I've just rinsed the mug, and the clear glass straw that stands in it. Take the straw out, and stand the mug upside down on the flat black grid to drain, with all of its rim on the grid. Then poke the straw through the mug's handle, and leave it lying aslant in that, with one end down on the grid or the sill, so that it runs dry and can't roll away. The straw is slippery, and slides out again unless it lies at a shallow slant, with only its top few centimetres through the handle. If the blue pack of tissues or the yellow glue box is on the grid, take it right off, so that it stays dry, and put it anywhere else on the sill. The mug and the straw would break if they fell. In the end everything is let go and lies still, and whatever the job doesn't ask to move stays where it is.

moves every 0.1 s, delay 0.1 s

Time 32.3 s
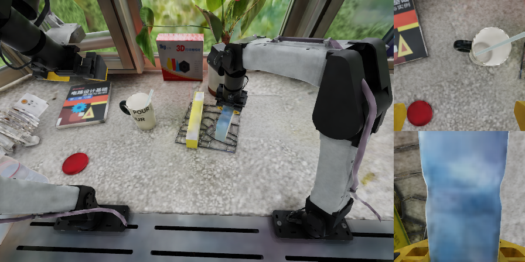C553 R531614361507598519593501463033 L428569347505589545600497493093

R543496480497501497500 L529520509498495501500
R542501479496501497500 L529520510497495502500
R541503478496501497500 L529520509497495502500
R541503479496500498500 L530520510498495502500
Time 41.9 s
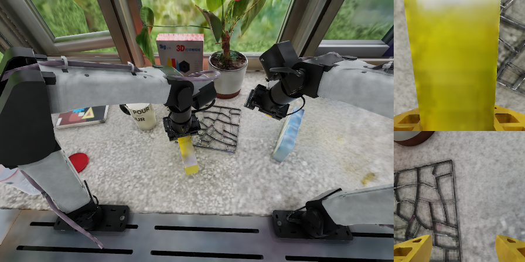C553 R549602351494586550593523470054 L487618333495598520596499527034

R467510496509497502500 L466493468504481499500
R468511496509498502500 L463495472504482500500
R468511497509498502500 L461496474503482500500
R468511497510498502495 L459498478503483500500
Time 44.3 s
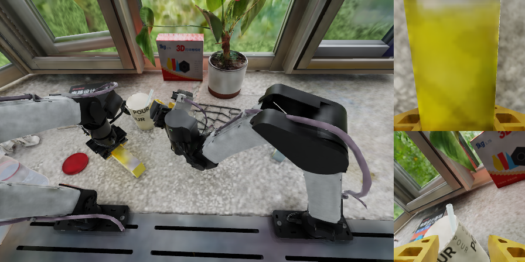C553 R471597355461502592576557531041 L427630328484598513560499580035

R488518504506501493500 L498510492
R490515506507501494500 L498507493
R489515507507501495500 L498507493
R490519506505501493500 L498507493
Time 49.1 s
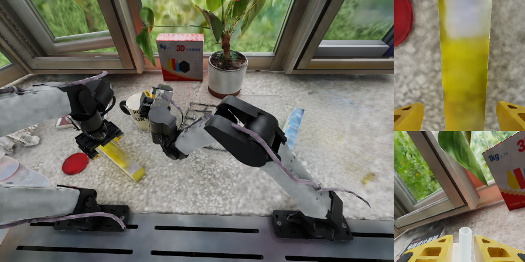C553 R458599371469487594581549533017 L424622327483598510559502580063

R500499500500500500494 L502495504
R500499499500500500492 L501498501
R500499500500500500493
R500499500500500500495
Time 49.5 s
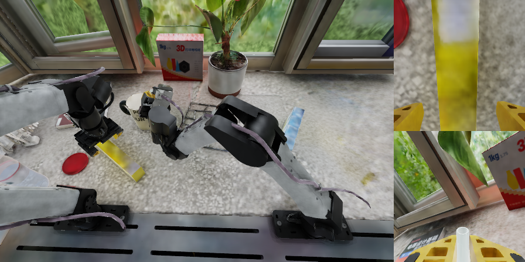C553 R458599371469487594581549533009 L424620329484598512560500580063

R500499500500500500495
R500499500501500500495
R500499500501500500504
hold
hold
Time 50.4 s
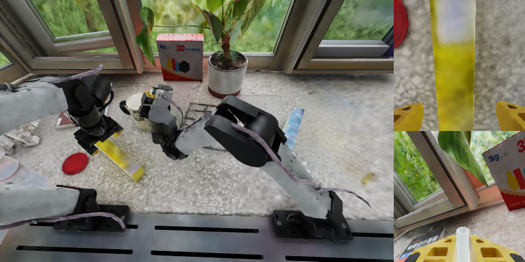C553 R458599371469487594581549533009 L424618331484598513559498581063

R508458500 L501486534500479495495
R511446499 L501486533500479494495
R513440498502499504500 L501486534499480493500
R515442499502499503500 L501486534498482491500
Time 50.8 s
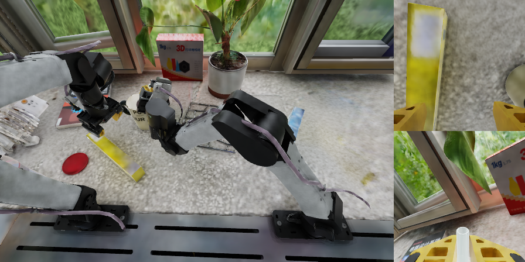C553 R459588371469488594581548533009 L426610344487598512542494591057

R515448500 L502487535498484491500
R515452500 L502488535497486490495
R515451500 L503490536495487489495
R515448498500497506500 L504494537493489487500
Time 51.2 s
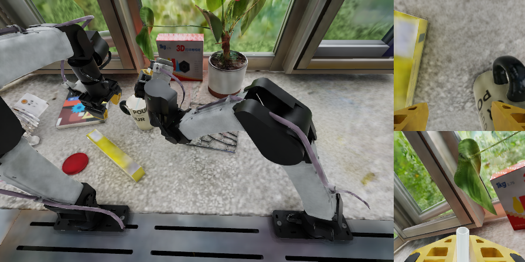C553 R461577372469488594581548533009 L426604355493599509531493595053

R514445497499495510500 L506498539492491485500
R522450497496493513500 L510511536489493483500
R530456496493492514500 L514521533487495481500
R540470497491492513500 L511522520490497486500
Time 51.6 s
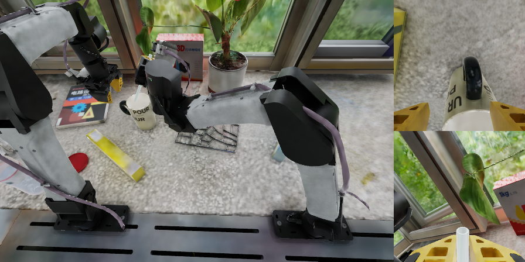C553 R465566372467491594579552533009 L428601367506600500523498597052

R543485498489493511500 L508516510494498490500
R541500499488493508500 L504507502497499495500
R539508498488493507500 L501505501498499497500
R538512498488493506500 L499508500498499498500
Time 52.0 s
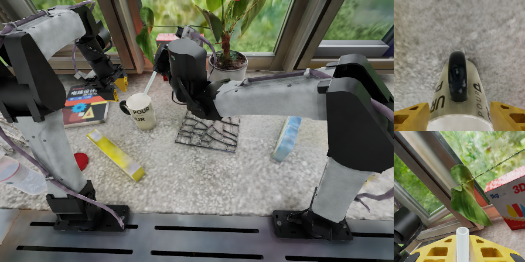C553 R479562373463499593573561530009 L430604371515599495521501598052

R537512497488494505500 L498508500497499498500
R536513497488494505500 L498509500497499499500
R536514497488494505500 L499508500
R536516497488495504500 L500504500
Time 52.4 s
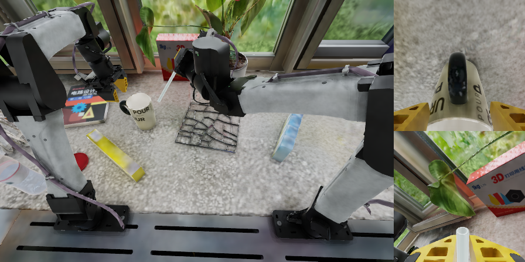C553 R491568374460510591571566523009 L430605371516598494521503598052

R535517497488495503500
R534517496488496503500
R534518496488496502500
R535519496487496502500
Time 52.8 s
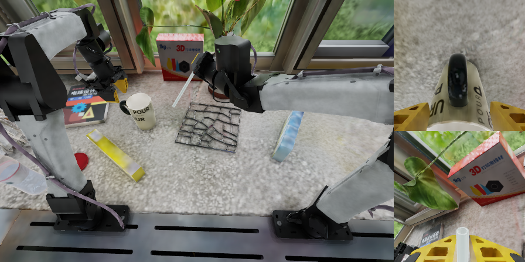C553 R503574376459522588571569516009 L430606371516598493521503598052

R535519496487497501500
R535518496486497501500
R534518495486498500500
R535517496486498500500
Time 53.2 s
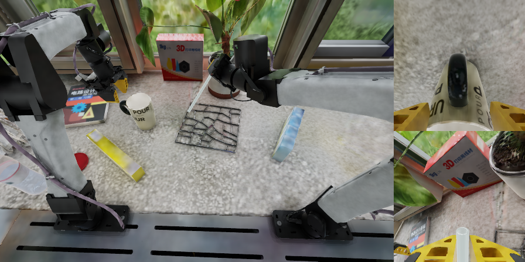C553 R516582378460537584572569504009 L430606371516598493521503598052

R534516497487499500500
R534513498487500500500
R534509499487500499500
R521497500493499501500
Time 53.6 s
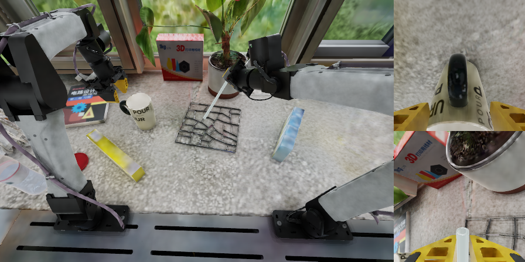C553 R529592378464555576575565489009 L430606371516598493521503598052

R517490504495500501500
R517495503494500499500
R518499503493500498500
R514501504495500498500
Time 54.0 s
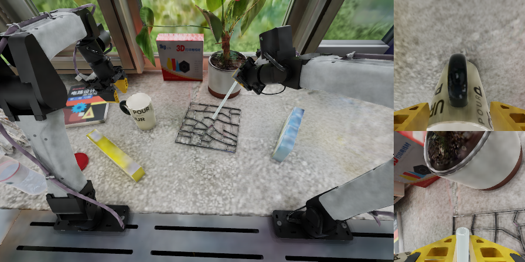C553 R537592378466562571575563480009 L430606371516598493521503598052

R511504502495500498500
R509504501494500498500
R511504501494501498500
R510502502496501499500
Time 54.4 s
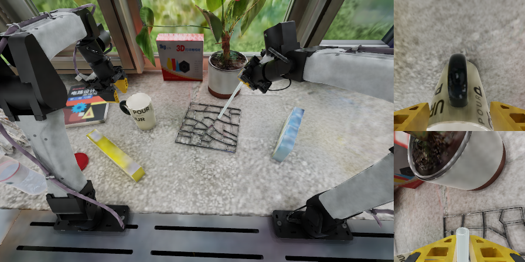C553 R541593379470568566576559474009 L430606371516598493521503598052

R509502501496501499500
R508502501496500499500
R508503502496500499500
R507502501496500499500
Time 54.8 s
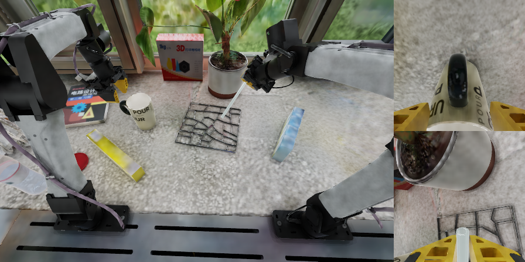C553 R544595379472572563576557469009 L430606371516598493521503598052

R504501501
hold
hold
hold
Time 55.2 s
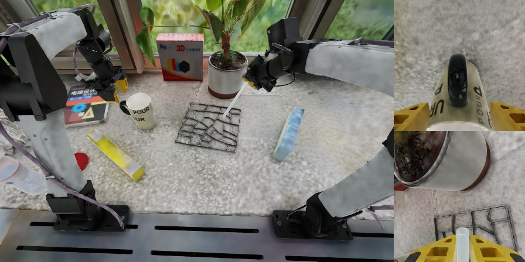C553 R545595379473574562576556467009 L430606371516598493521503598052

hold
hold
hold
hold
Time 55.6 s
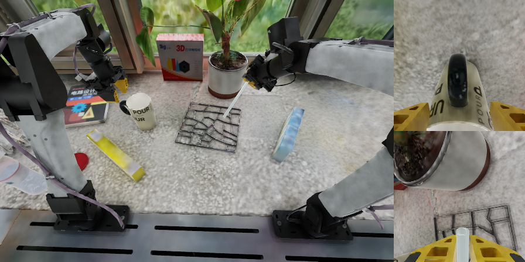C553 R545595379473574561577556468009 L430606371516598493521503598052

hold
L501510499500500500490
L502518499500500500490
L503519496499500500495
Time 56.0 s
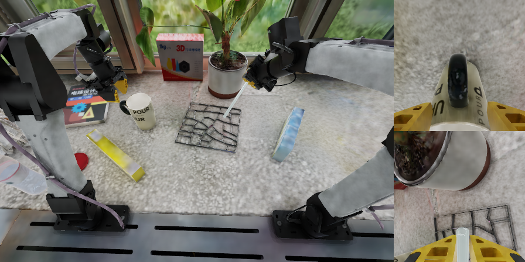C553 R545595379472574561577555468009 L430607371516598493521504598045

L504517495
L504515496
L504514496
L504510496
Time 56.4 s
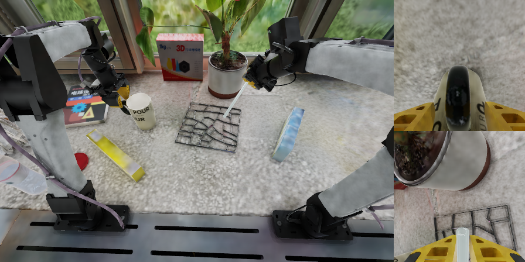C553 R545595379472574561577555468009 L430613371516598492520505598042

L504506497
L504505497
L504506497
L504507497
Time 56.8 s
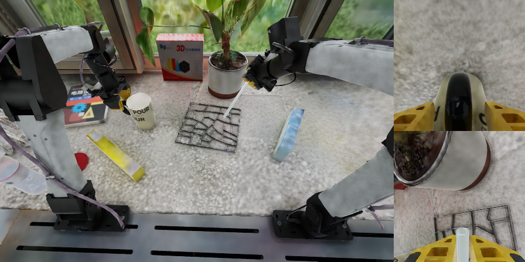C553 R545595379472574561577555468009 L430616370516598492519505598042

L505507497
L505505497
L505502497500501500494
L505500497501501500494
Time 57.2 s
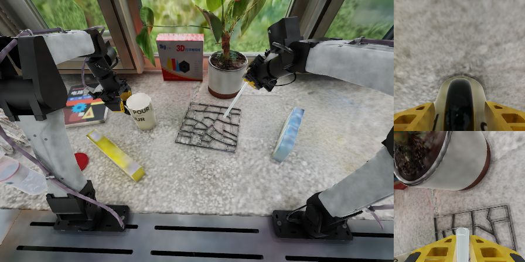C553 R545595379472574561577555468009 L430619370516598492519505598040

L505500498
L504500497
L504499498
L503497498
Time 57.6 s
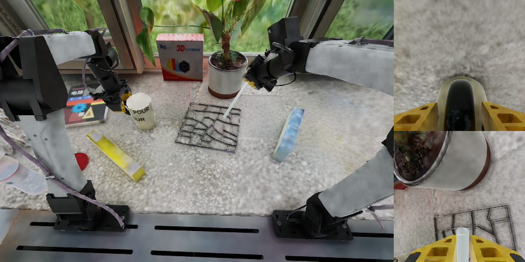C553 R545595379472574561577555468009 L430619370516598491519506598037

L502496500502501500495
L501495500501501500495
L500495500
L500495501
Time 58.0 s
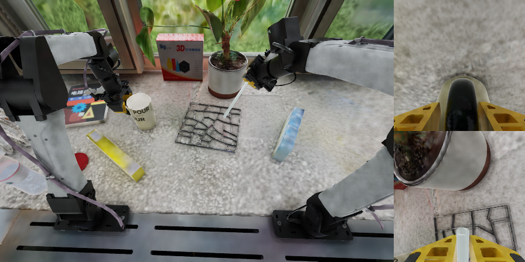C553 R545595379472574561577555468009 L431620369516598491520506598033

L500496502
L500497501
L500498502501500500494
L500499502501500500494
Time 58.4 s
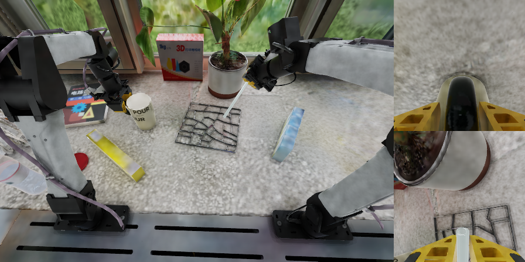C553 R545595379472574561577555468009 L431619369516598492520505598031

hold
hold
hold
hold
L500499501501500500473
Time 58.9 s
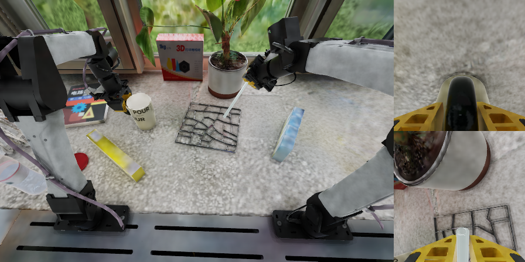C553 R545595379472574561577555468009 L431619369516598492520505598027

L500499501501500500473
L500499500500500500480
L500499500500500500480
L500499500500500500480
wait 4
L500492502
L499486504502500500490
L498474502505501504490
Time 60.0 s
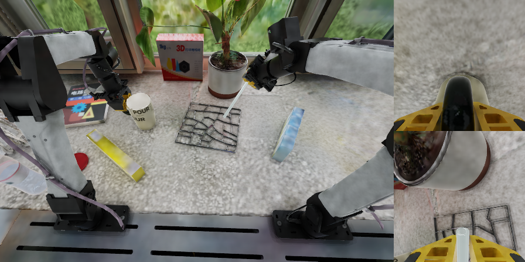C553 R545595379472574561577555468009 L431618370516598492520505598021

L498466498507503506490
L501462497512504509490
L505460501519504511490
L507465501521503513490
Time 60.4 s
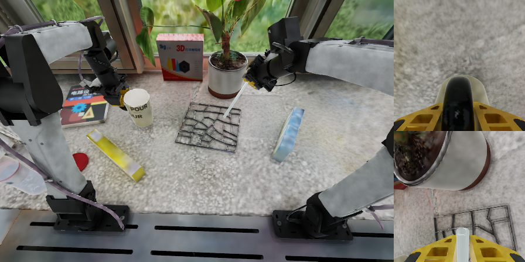C553 R545595379472574561577555468009 L431610370508600500524498597021

L508475497519502514490
L507484495516499515490
L505488496516498516490
L504488497517496516490
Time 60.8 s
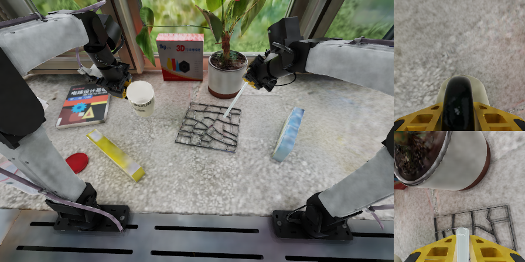C553 R545595379472574561577555468009 L436600370496597525531478592021

L503487498518495517490
L503487498519494517490
L502488499520493518490
L501491499520492519490
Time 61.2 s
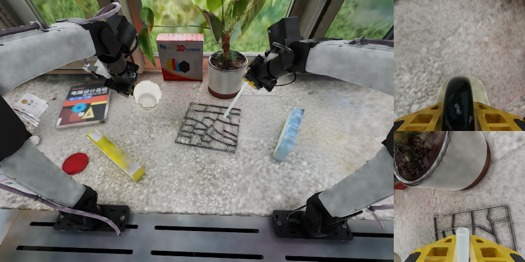C553 R545595379472574561577555468009 L443595370482587546537462585021

L500492499521491520490
L499494499521490520490
L497494499522490520490
L495495499522489521490
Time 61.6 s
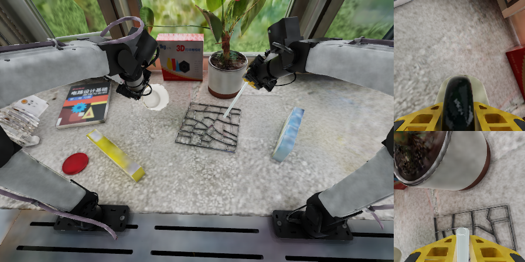C553 R545595379472574561577555468009 L449595370470572562543452576021

L494495498522489522490
L493498498521490524490
L493502498520490525490
L493510498517490525490
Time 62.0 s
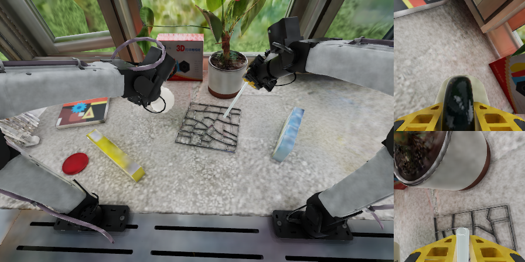C553 R545595379472574561577555468009 L453595370460554574548443567021

L493517498514491524490
L492517497511492522490
L490514497509493520490
L489511497507493518490
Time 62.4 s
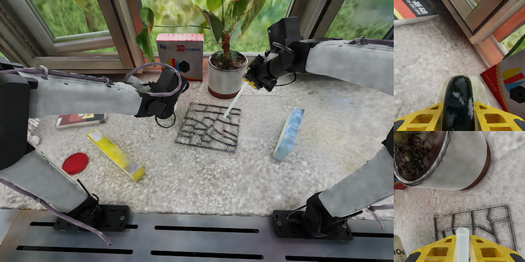C553 R545595379472574561577555468009 L456600371453536581554439558021

L489512496506493516490
L489518495504493513490
L490524495502493511490
L490527495501494509490
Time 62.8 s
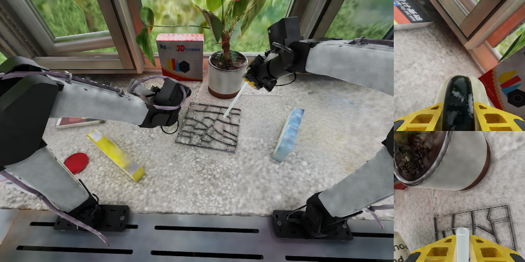C553 R545595379472574561577555468009 L456603372450527583557438554021

L489525495501494508490
L489521494500494508490
L489515494500494508490
L489512494501494507490
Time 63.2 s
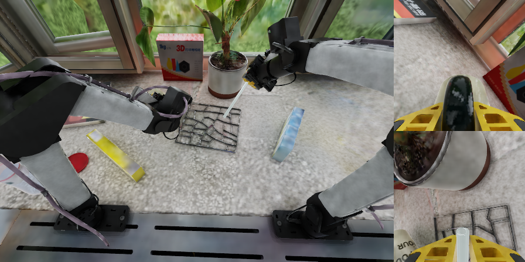C553 R545595379472574561577555468009 L456609372450526582558439555021

L489512495502494506490
L489513495502494506490
L489515494501494507490
L489515494501494507490
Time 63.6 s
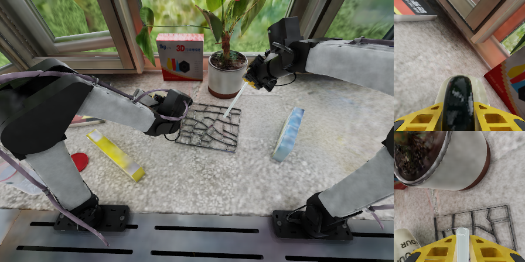C553 R545595379472574561577555468009 L457611372450526583557438554021

L489513494501494507490
L488510494501494506490
L488507494501494506490
L488506494501494506490
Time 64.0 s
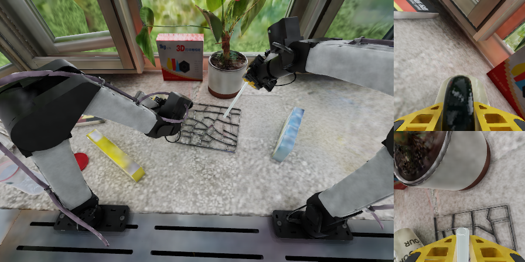C553 R545595379472574561577555468009 L457614372450526582558439555021

L489506494502494506490
L489505494502494506490
L490504494501495505490
L492503495500496504490
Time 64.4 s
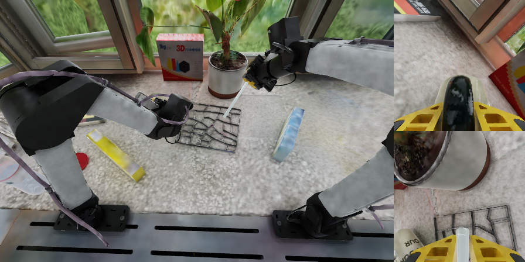C553 R545595379472574561577555468009 L456614371447524581558440555021

L495502497500498503490
L497502499
L499502500
L500501501
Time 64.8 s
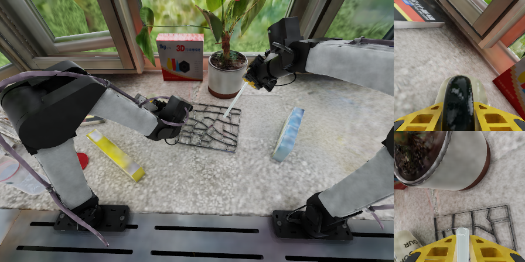C553 R545595379472574561577555468009 L454615370444521580558441556021

hold
hold
L501501500499501500514
L501501500499501500511
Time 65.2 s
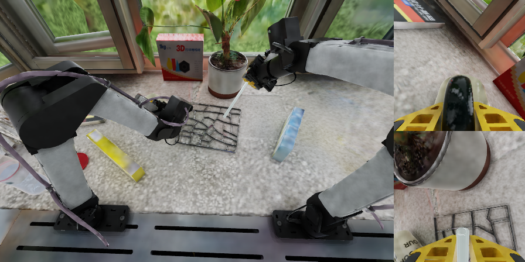C553 R545595379472574561577555468009 L454615370444521580558441556021

L506506503495506496509
L513511505491513491500
L515511505487518487500
L513507503484520485500
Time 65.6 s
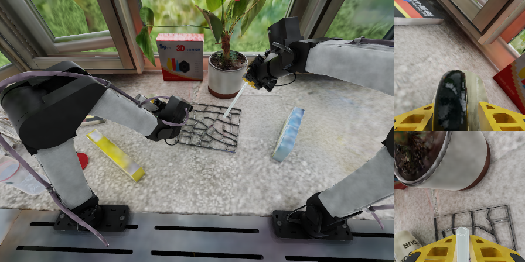C553 R545595379472574561577555468009 L455616371448525582559442556032

L511502503484520483500
L510502502483521482500
L511504501483522482500
L512503500483522482500
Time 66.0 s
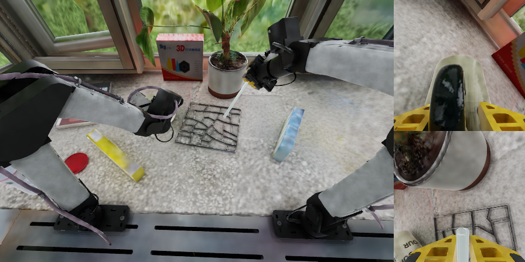C553 R545595379472574561577555468009 L456616371465543583560442555032

L514503498483523482500
L515502497483523482500
L515500497484523481500
L516498497485523481500
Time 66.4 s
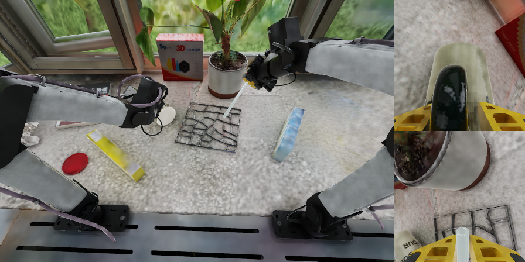C553 R545595379472574561577555468009 L455617371485561578560443556032

L518493498486523480500
L520488500487524479500
L521484501488524478500
L520483501489524478500
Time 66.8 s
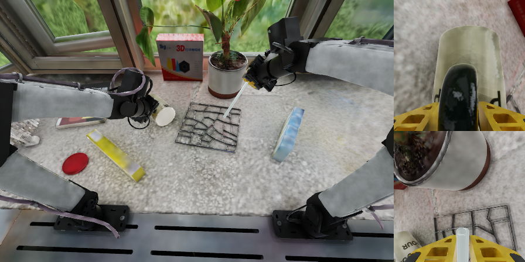C553 R545595379472574561577555468009 L454620370506574566561444557032

L520481500490524478500
L519481501491523478500
L518483501490523478500
L517486501490523478500
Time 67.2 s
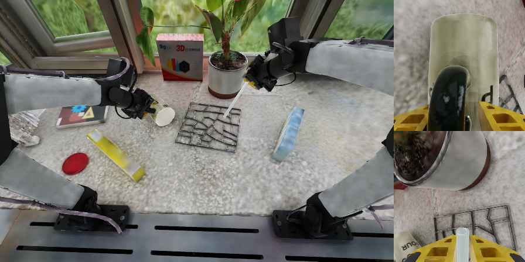C553 R545595379472574561577555468009 L455618370528580553560442555031

L516486501490523479500
L516485502491523479500
L515483503493522478500
L513482504494521478500
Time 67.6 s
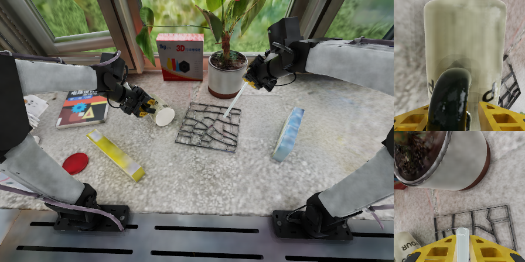C553 R545595379472574561577555468009 L455618369547582534561442555031

L512482504494521478500
L511483505494521478500
L510483507495520478500
L509483508497520478500
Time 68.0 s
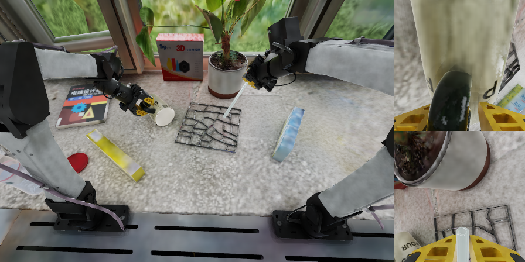C553 R545595379472574561577555468009 L455619369562577512562442553031

L507484507496513480500
L505487506494507484500
L505487504493502487500
L505487506496500489500
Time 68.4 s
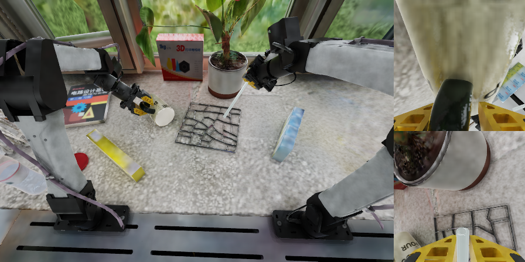C553 R545595379472574561577555468009 L455619369570571494562442553031

L505487507499499490500
L505486507501498491500
L505486507501498491500
L505486506500498491500
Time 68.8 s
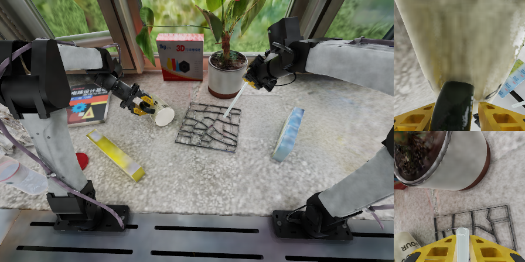C553 R545595379472574561577555468009 L455619369571570491562443553031

L505486506500497491495
L505488505500498492495
L505492503500498494500
L504494502500499496500
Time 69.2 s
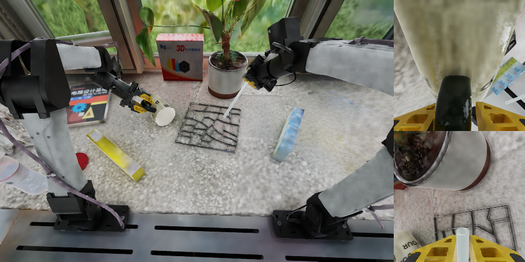C553 R545595379472574561577555468009 L455616370575566493559439553027

L502497500
hold
hold
hold
